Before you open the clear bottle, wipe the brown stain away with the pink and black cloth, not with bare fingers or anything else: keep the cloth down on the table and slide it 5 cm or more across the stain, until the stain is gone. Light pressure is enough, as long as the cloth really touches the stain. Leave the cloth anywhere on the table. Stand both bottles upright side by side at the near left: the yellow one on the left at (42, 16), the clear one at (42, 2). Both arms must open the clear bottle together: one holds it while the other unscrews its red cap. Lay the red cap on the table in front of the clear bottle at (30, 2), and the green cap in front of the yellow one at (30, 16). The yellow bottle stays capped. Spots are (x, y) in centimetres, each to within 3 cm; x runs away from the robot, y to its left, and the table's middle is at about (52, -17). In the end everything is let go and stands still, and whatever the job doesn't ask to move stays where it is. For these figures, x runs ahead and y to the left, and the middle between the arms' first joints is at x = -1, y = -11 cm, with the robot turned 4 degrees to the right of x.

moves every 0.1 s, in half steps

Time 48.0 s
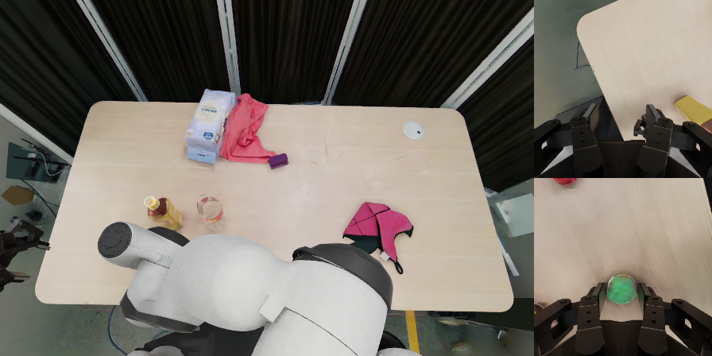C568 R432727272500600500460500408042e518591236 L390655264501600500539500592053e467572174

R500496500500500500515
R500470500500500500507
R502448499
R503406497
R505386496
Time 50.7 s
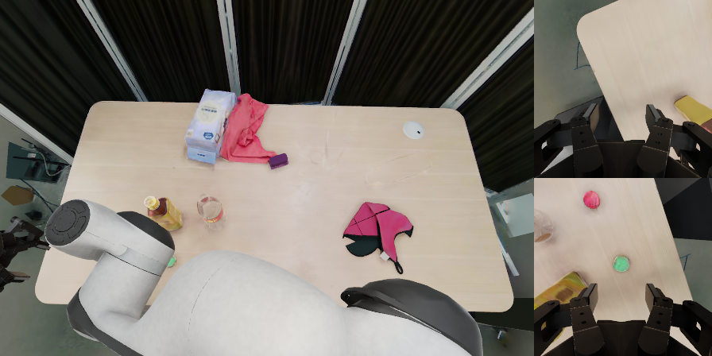C568 R432691272500600500460500408053e529577225 L390655264501600500539500592053e467572174

done
